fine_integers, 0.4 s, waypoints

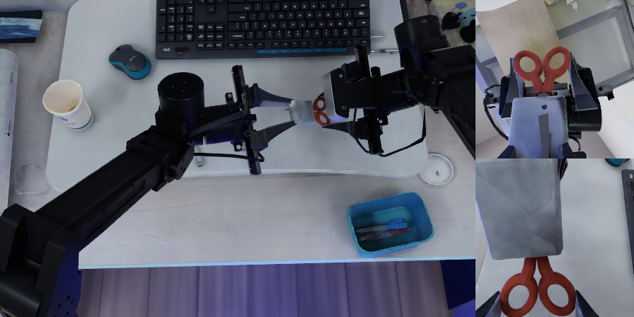R 417 -94 116, 12 77 -63, 95 8 29, 50. L 390 -36 161, 20 -97 -16, 93 14 33, 29. Camera 2 1 864, 41 7 -91, -1 -100 -8
41674,-9390,11622,-15617,-19534,-10428,4964,39034,-3559,16139,13525,11734,-7444,2851

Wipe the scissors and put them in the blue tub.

41640,-9337,11610,-15596,-19548,-10422,836,38235,-852,18328,13498,11763,-7306,0
